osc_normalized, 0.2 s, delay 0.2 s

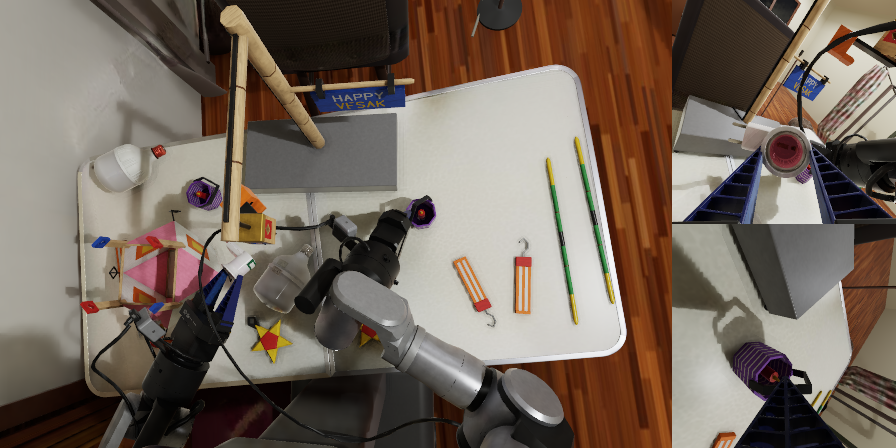R 398 -190 101, 62 -25 -74, 69 -28 67, 0. L 276 109 250, 90 -44 0, -36 -73 58, 46. Camera 284 -201 903, 11 19 -98, 0 -98 -19

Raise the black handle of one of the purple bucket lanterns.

[-0.001, 0.012, 0.007, -0.004, -0.002, 0.003, 1.00, 0.000, 0.000, 0.000, 0.000, 0.000, 0.000, 0.98]
